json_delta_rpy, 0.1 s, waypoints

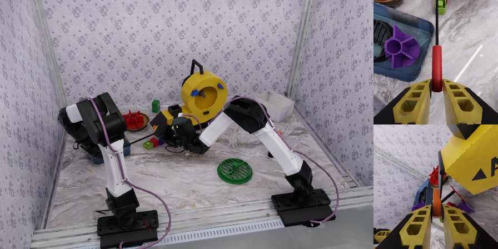R 408 162 83, 80 55 -24, 19 -61 -77, 14. L 286 388 93, 26 -37 -89, -79 -61 2, 18. Camera -735 226 941, 80 -13 -58, -16 -99 0

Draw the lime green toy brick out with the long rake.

{"right": {"position": {"x": 1.4, "y": -15.3, "z": -15.3}, "rotation": {"roll": -20.3, "pitch": -5.5, "yaw": 1.0}, "grip": 0.00}, "left": {"position": {"x": 0.5, "y": -0.3, "z": -0.3}, "rotation": {"roll": -0.2, "pitch": -0.3, "yaw": 0.1}, "grip": 0.00}}
